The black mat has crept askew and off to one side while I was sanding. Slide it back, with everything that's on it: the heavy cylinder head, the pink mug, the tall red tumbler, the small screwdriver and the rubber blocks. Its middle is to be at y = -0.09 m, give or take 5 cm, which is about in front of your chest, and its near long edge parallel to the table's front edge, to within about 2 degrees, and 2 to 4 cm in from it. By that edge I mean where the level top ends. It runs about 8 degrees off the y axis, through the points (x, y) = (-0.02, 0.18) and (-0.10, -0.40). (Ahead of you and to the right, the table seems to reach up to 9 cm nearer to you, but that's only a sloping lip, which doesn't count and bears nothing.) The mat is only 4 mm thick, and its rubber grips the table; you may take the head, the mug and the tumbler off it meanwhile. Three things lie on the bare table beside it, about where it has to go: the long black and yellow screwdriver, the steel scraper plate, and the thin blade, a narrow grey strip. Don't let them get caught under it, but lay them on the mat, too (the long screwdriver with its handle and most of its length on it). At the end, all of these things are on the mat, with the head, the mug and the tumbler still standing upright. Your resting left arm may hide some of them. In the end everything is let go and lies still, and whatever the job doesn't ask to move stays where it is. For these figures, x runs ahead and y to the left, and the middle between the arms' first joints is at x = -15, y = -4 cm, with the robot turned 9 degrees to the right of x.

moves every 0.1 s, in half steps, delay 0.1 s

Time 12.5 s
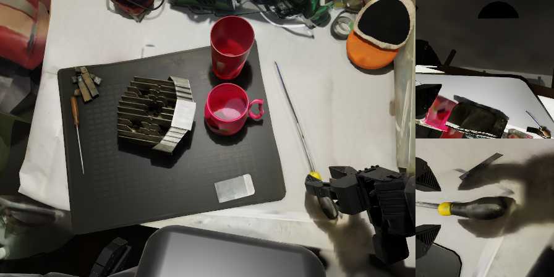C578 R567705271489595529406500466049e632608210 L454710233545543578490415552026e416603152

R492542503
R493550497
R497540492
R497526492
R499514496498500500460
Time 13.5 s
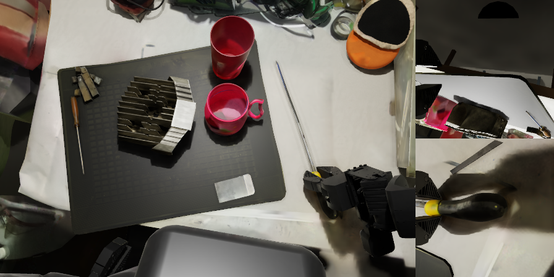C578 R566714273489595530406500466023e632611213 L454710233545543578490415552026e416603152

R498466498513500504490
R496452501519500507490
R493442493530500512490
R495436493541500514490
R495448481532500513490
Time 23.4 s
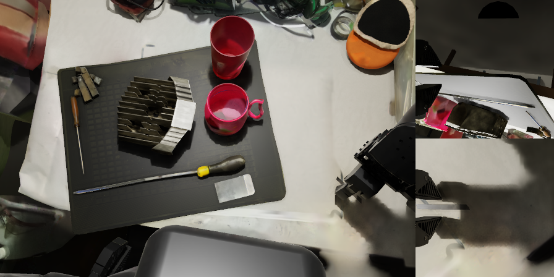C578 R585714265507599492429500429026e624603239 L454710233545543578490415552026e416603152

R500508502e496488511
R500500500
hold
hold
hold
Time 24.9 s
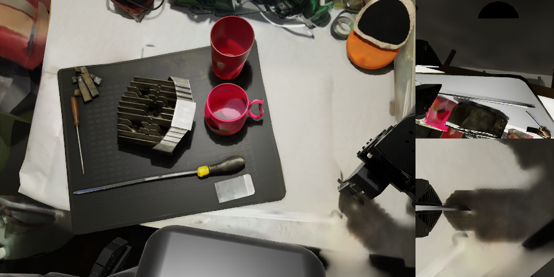C578 R582706265507599491429498430007e624597240 L454710233545543578490415552026e416603152

hold
hold
hold
R489498506500504500500
R475498510500508500500
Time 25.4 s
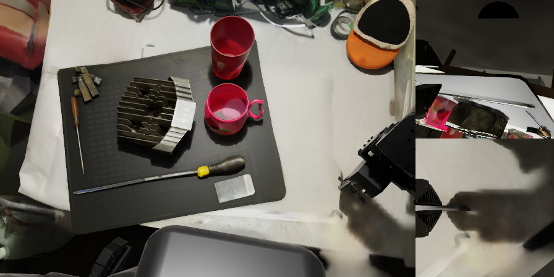C578 R582705265506599491429498430007e623596241 L454710233545543578490415552026e416603152

R441500521500518500500
R416500529500524498500
R394500537500530498500
R383502539500534498500
R381502541500534498500
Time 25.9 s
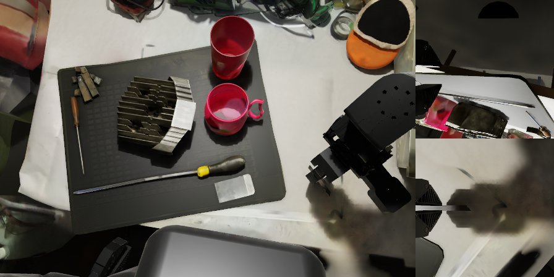C578 R561704272504599490415498447007e613594254 L454710233545543578490415552026e416603152

R381502541500532498500e437518560
R396510536500528500500e447532547
R405520529500524502500
R450534514500514500500
R482544503
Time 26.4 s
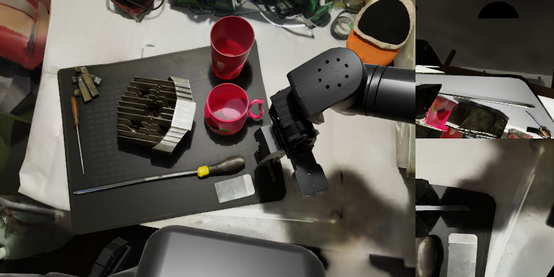C578 R535707281502599489405499470007e599597267 L454710233545543578490415552026e416603152

R500540500
R502530498
R500516500
R500506500e502512500
Re502510498
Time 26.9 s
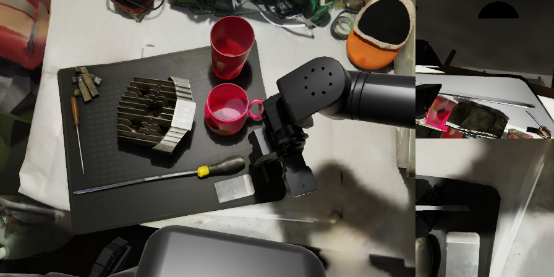C578 R534714281502599489404499471007e597602269 L454710233545543578490415552026e416603152

hold
R501500504
R501500504
R501500504
hold
hold
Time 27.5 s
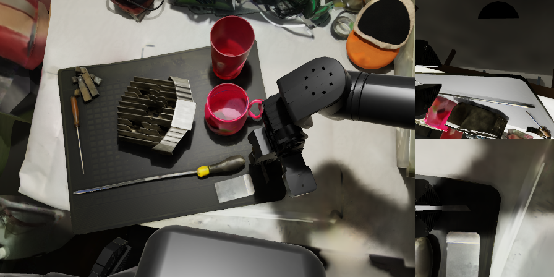C578 R534714281502599489404499471007e597603269 L454710233545543578490415552026e416604152

hold
hold
R500498500500500500514 L494502503
R500496500500500500514 L489502506
R500482500503502504511 L476506512e450504520
R500468500504504510500 L466508517e436506528
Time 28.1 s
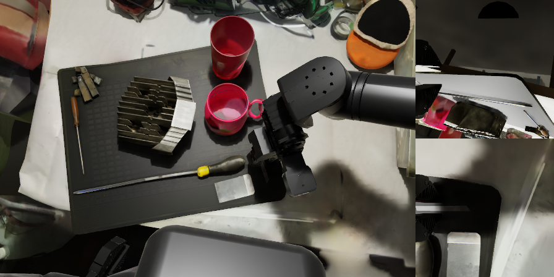C578 R534714281502599489404499471017e599603267 L452710234544543579490415552026e414604153

R503458495512510524500 L467510523
R508456489518518538500 L466512528
R515466477524524549500 L476516528
R517478477527526555500 L488516526e472520516
R520486471525528557506 L495512519e474514516
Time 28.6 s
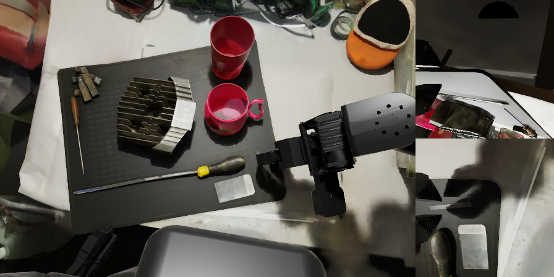C578 R536705281476597505405478480020e618602249 L444712240545543579490415552026e404607158

R524492470525528557506e560538300 L500508510
R533498466523528557505 L500510500498500500474
R543502467521530555500 L499510496500500500474
R550510472516528550500 L499506496500500500483
R555518475513524543500 L500500500500500500489
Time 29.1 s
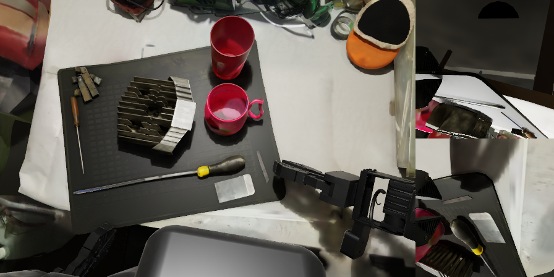C578 R543701276433563540428431490025e632609202 L444715242545543578491415552011e401609160

R550520482509520533500 L500494500500500500489
R540520482506516527500 L500488500500500500489
R524514488505508517500 L500474502e491474505
R515514490502504510500 L500464502e489464506
R504504497501502506500 L501468504
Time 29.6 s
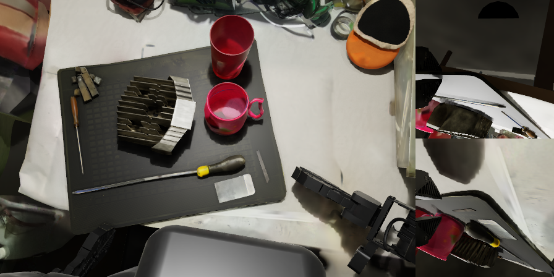C578 R553704273426541554447416491025e632610195 L444713241545544578491416553011e400607160

R499504496 L501474504
L501484504
L501490504
L501492504
L501492504
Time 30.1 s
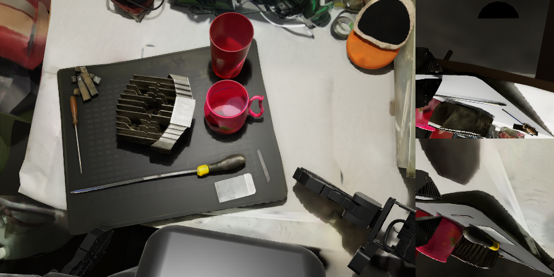C578 R553704273426539555448415491025e632611197 L444710241545544578491416553010e399604161

L501492504
L501492504
L501492504
L501492504
R491504497 L501492504
R485510496 L501492504
R472518492 L501492504
R462522492 L501492504
R466518489 L501492504
R476512490 L501492504
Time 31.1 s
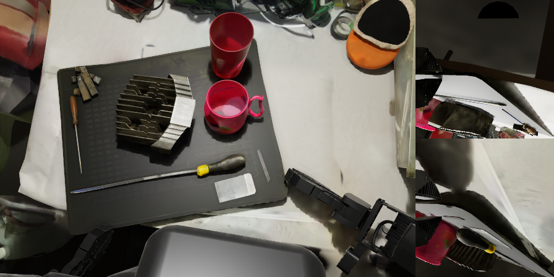C578 R548708272426539555448415491025e632612201 L444710241545544578491416553010e399604161

R491510495498500500475 L501492504
R500508498498500500475 L501492504
R504504499500500500483 L501492504
R500500500500500500491 L503494504
R500498500500500500491 L503494504
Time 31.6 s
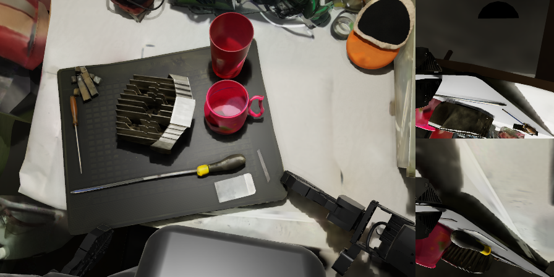C578 R547710272426539555448415492010e632614204 L444709241545544578491416553010e399603161

R500494500500500500491 L501492504
R500494500 L501492504
R500496500 L503494504
L503496504
L501496504
